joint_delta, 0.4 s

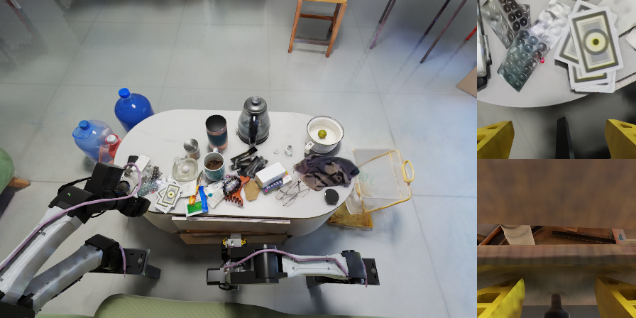R joints 94 164 81 -8 61 89, 123 -10 -197, 88 5 -48, 7 -100 3, 50. L joints -19 47 38 -56 3 5, 178 310 115, 38 -18 -91, -42 -91 0, 66. Camera -106 -44 901, 50 3 -87, 4 -100 -1

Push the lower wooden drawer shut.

R553430487356453606500 L500500500500500500499
